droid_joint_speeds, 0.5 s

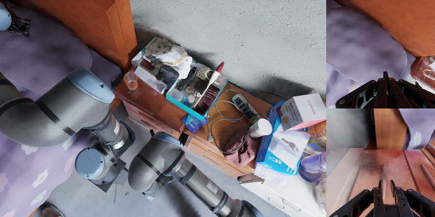R joints -7 -170 -107 -86 -62 91, 331 258 -266, 57 82 -5, 2 5 100, 26. L joints -10 -92 -85 -85 80 43, 272 806 362, 20 11 -97, 58 -81 3, 0. Camera 65 1 1072, 31 20 -93, 54 -84 0

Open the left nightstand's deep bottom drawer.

[-0.03, 0.00, 0.11, -0.10, -0.02, 0.00, 0.71, 0.00, 0.00, 0.00, 0.00, 0.00, 0.00, 1.00]
